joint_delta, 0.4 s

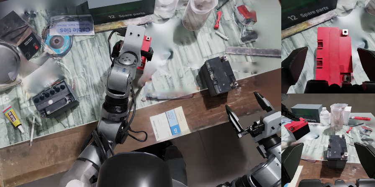R joints -9 -20 -58 -35 7 54 80, 244 -263 192, 86 44 -25, 44 -90 -7, 82. L joints -73 -9 10 16 10 85 2, 416 31 115, 65 -14 -75, -22 -98 0, 81. Camera 141 8 861, 17 0 -99, 4 -100 0

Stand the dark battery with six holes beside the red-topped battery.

L674846323279328472151501
